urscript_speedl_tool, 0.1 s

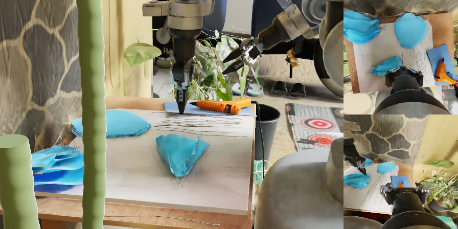R 135 326 1269, -81 58 10, 10 -4 99, 103. L 22 366 1040, -3 100 1, 28 0 96, 1. Camera 439, 0 34 94, 100 0 0

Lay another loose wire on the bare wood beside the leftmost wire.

speedl(in_tool([0.000, 0.000, 0.000, 0.00, 0.00, 0.00]), a=5) # right
rq_move(0) # right
speedl(in_tool([-0.011, -0.134, 0.002, 0.00, 0.00, 0.00]), a=5) # left
rq_move(255) # left
